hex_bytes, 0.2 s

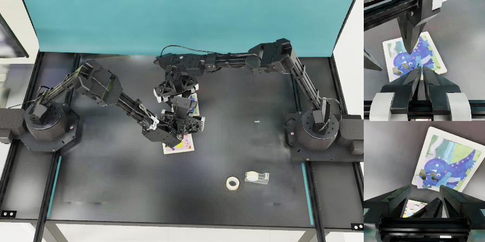R -13 1200 888, -1 100 0, 92 1 39, 42. L 23 1212 856, 21 45 87, 97 -1 -23, 0. Camera 1254, 0 83 56, 100 0 0

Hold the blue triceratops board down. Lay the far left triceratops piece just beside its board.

7D580E8497F97F78065267D4804809800800800FFF
